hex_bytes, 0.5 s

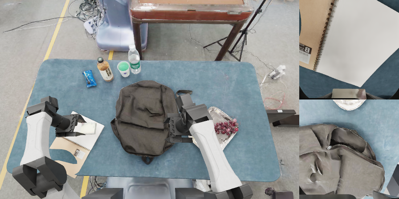R 65 723 154, -20 98 -2, 3 -2 -100, 74. L -341 803 183, 21 98 -5, 0 5 100, 55. Camera 885, -1 92 39, 100 1 0

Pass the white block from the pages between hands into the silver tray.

80080080080080080000C5377AA79D8137FF80674D
